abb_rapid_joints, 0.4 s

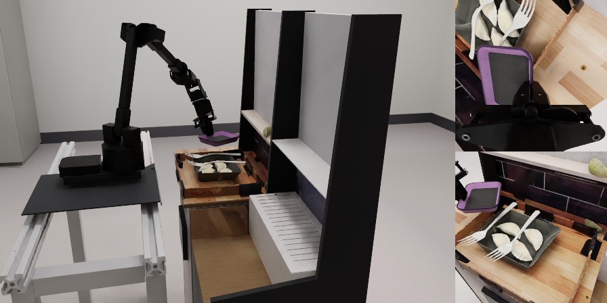R joints 48 17 20 -29 65 31, 250 170 77, 23 -42 -88, -48 74 -48, 3. Camera 45 -1062 451, 20 92 -33, 98 -21 0
MoveAbsJ [48.3,16.7,20.3,-29.4,65.4,31.1], vmax, fine, tool0;
g_MoveTo 3.2;

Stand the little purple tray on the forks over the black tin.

MoveAbsJ [45.3,4.5,38.4,-36.3,51.5,19.2], vmax, fine, tool0;
g_MoveTo 0.0;
